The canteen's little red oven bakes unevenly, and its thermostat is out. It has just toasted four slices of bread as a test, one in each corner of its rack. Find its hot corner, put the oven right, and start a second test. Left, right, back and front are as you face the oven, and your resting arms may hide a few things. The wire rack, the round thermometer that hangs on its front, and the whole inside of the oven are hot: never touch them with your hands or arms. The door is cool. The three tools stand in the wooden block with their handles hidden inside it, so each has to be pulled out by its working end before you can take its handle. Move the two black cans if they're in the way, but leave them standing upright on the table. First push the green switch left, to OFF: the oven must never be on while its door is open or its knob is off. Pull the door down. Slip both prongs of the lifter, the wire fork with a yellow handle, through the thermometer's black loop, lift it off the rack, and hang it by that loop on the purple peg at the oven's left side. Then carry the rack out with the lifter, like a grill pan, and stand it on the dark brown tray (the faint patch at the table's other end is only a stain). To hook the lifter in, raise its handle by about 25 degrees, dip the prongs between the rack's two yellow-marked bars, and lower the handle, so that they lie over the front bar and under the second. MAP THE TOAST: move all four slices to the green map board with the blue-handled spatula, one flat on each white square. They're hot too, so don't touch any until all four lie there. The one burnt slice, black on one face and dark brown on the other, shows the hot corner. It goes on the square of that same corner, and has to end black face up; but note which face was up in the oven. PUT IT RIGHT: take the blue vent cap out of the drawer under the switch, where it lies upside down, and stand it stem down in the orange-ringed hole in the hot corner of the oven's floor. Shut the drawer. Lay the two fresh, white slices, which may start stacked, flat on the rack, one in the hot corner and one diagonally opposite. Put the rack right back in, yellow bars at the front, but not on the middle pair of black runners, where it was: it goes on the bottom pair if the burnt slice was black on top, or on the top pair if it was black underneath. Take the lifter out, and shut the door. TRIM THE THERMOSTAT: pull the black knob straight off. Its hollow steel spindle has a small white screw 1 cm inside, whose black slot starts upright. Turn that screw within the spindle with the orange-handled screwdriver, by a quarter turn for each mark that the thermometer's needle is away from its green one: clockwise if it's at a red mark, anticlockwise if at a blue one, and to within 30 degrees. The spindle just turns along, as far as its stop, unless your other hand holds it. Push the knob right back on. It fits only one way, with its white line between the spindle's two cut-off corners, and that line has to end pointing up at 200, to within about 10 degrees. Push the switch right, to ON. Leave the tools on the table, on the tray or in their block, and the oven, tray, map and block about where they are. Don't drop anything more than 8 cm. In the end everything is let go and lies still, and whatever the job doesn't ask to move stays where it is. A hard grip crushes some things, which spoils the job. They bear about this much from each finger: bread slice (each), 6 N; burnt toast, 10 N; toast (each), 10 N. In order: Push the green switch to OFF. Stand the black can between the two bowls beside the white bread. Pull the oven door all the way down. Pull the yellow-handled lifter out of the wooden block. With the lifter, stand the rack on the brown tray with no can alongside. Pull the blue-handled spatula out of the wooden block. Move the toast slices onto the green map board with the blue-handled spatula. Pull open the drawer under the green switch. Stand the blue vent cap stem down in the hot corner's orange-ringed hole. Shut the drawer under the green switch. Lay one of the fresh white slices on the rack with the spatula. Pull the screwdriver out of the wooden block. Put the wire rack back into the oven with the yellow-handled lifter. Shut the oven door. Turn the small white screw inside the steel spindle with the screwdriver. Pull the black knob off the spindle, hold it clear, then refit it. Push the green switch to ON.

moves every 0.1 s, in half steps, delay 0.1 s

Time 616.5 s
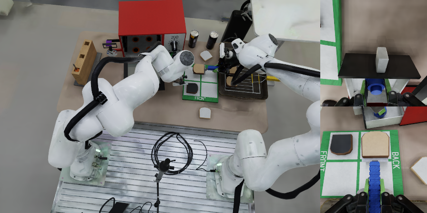C567 R583771425444583506510499600020e651675314 L525785435490590543403500477033e458681326

R488504501
R488504501
R488506501
R490504501
R496504500
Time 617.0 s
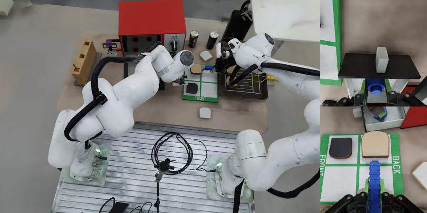C567 R579772425445583506509499600020e650675315 L525785435490590543403500477033e458681326

hold
R502504500
hold
hold
hold
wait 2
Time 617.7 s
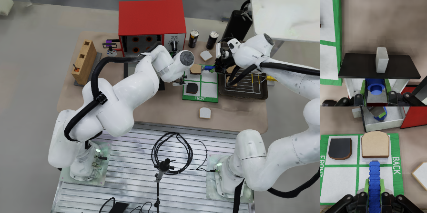C567 R579772425445583507510499600020e648674316 L525785435490590543403500477033e458681326

hold
R496504500499498490490 L501484490
R492508499498498480490 L502466482
R484512502496500466490 L501448472
R482512502496500462490 L497446470
R486500504496500462490 L495446468502496498490
